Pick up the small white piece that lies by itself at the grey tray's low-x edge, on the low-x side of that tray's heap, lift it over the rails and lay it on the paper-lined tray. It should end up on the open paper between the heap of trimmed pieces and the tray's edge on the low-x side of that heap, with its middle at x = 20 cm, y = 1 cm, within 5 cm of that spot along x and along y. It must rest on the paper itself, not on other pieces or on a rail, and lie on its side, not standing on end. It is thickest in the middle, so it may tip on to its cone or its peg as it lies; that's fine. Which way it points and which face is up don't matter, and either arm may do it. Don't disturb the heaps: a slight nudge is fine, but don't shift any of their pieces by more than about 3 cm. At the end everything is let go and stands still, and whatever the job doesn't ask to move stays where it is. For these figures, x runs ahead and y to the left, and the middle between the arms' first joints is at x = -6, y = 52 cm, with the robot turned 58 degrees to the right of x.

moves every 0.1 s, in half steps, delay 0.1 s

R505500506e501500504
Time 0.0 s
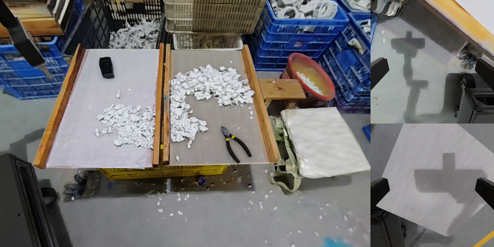C559 R474640210500600500558500419082e430627166 L369639391500600498559498419082e311621358

R520500528504494499500e505496520 L496502504
R539504554510486499500e509492538 L496502504
R555508577513480499500e514486556
R566508597514474498500e516480570
R571508614514470495500e519474581
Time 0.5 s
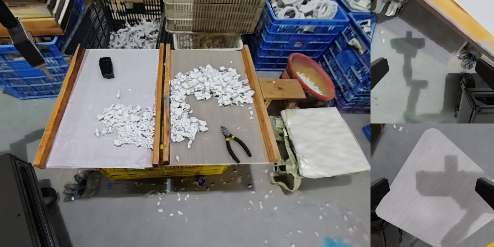C559 R484643221500600507568505426082e432625173 L369639391500600498559498419082e311621358

R572508630516464493500e520466588
R567508642516458491500e517460594
R560508652515456489500e515452598
R547506659512454489500e514444597
R533500655509450486500e511442591
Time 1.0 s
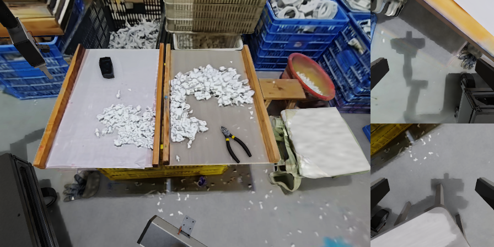C559 R503648261502598522592506462082e437614198 L369639391500600498559498419082e311621358

R519498655508450485500e506440588
R504496647508452485500e502440581
R493492636505454485500e498442571
R488490616505458485500e497448558
R484490597503464486500e496456548
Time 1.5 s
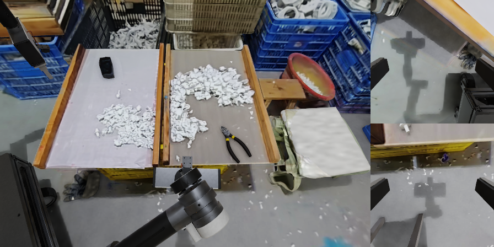C559 R505649296505596529600494505082e438600216 L369639391500600498559498419082e311621358

R486488570503474489500e495466535
R490490542502486493500e498480521
R497492520e500490508
R500494506
R500496503
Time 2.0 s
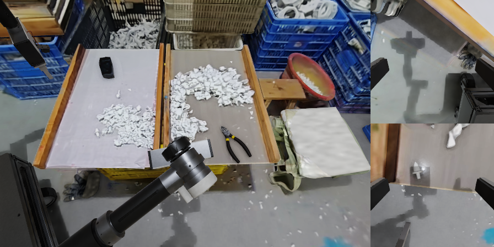C559 R503648306505595530598489517082e437595222 L369639391500600498559498419082e311621358

R501496504
R501494504
R500494503
R500496503
hold
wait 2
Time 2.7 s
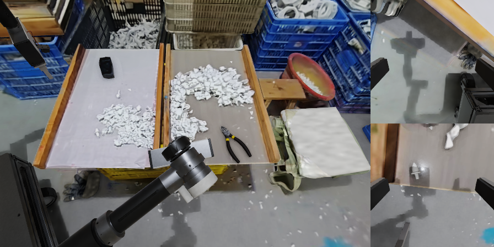C559 R503648306506595531598488517082e437594223 L369639391500600498559498419082e311621358

hold
R496504504497496503460
R490508507494494505460
R491510508493494504469
R491514508493492504480
R493516507493492507493
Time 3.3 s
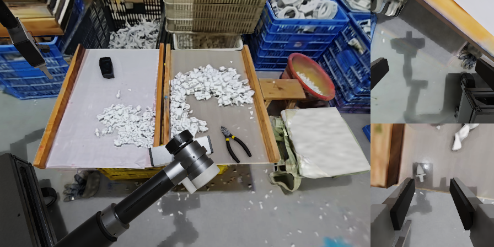C559 R501650307501597526597493523028e440589224 L369639391500600498559498419082e311621358

R494516505493494507500
R496514504494494505500
R496516501494492505500
R497516500496496501500
R497514503
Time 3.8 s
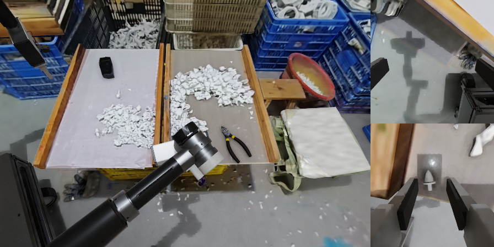C559 R500654309495598521596499528026e444582226 L369639391500600498559498419082e311621358

R496516501
R494518500
R497514500
R497512500
R497508500
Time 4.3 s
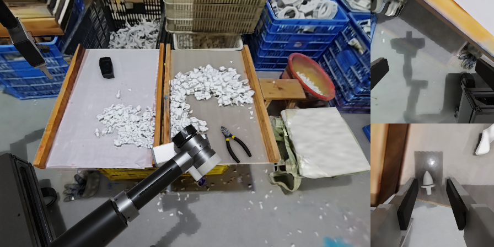C559 R499658309496598521596498528026e444582226 L369639391500600498559498419082e311621358

R497504500
R500502500500500500480
R500502500501500501480
R500500500500500500494
R500500497500500500494
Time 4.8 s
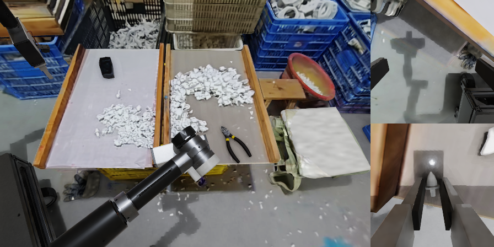C559 R499659309496598521596498528013e444583226 L369639391500600498559498419082e311621358

R500500500500500500494
R500484500
R501464501
R494432500
R483406499
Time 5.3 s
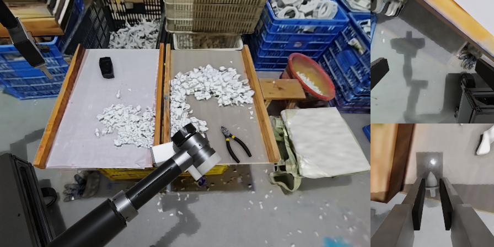C559 R498652308495598520596499528013e442584227 L369639391500600498559498419082e311621358

R456420500
R434442499
R453478500
R489496502
hold
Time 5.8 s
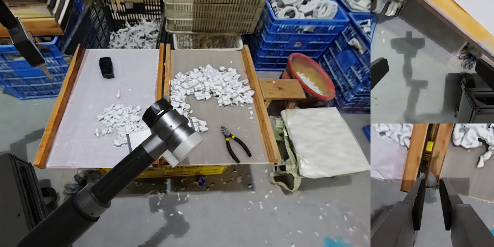C559 R488638308496598520596498529013e433591228 L369639391500600498559498419082e311621358

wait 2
R466522502e477526496
R384560507497500500490e423576488
R316580511499500501490e379604476
R328562510e392584475
R418526503e449538487
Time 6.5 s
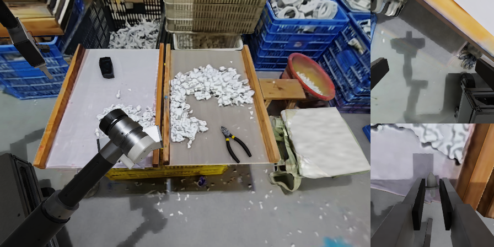C559 R458651310495598519596499528013e420602226 L369639391500600498559498419082e311621358

R483504502
hold
hold
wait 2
R500508500
R500514500
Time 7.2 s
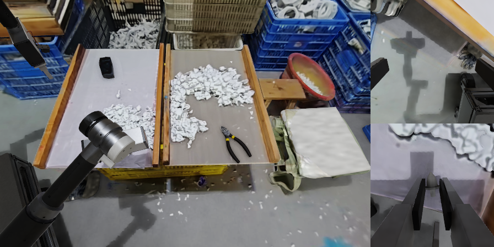C559 R457652310495598520596499528013e416606224 L369639391500600498559498419082e311621358

R499518499
R499518499e522512480
R500516500e529512478
R507518496
R501514499
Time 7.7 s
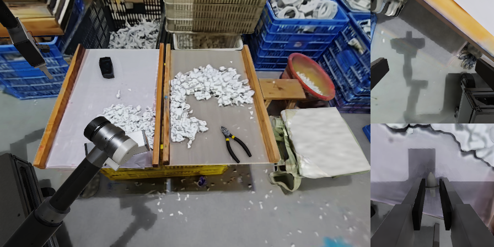C559 R457656310496598520596499528013e419607221 L369639391500600498559498419082e311621358

R499512499
R500508500e517506486
R500506500e522506485
R503504497501498499520
R501502499501500499520
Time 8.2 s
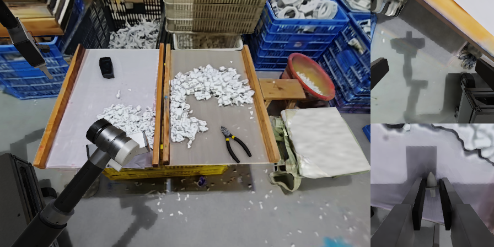C559 R457658310495598520596499528025e421608220 L369639391500600498559498419082e311621358

R500500500500500500506
hold
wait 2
R500482500
R500464500
R502432496
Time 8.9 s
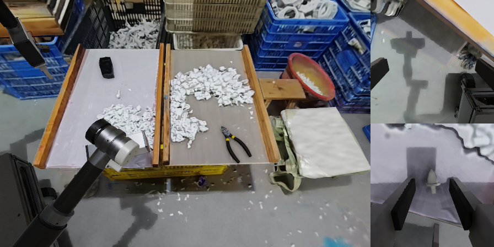C559 R457655309495598520596499528032e422608220 L369639391500600498559498419082e311621358

R500406489e532480505
R503438494e528486501
R507486499
hold
hold
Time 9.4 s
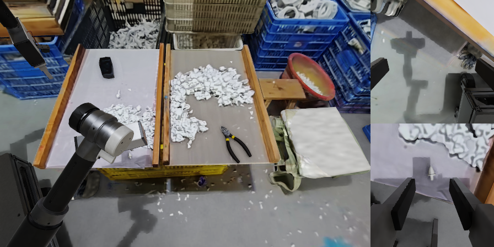C559 R457642309495598521596498528032e426605221 L369639391500600498559498419082e311621358

hold
hold
hold
hold
hold
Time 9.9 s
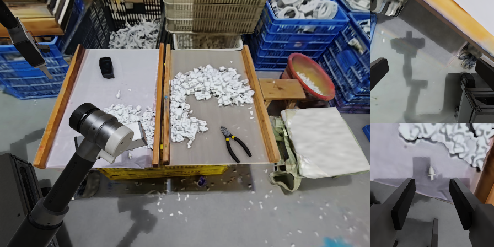C559 R457643309495598521596499528032e426605221 L369639391500600498559498419082e311621358

hold
hold
hold
hold
hold
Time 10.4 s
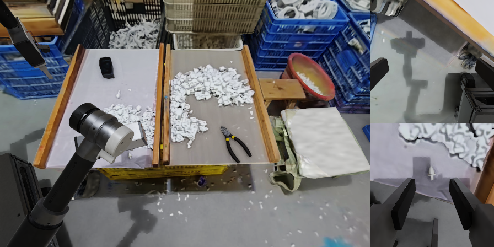C559 R457643309495598521596499528032e426605221 L369639391500600498559498419082e311621358

hold
hold
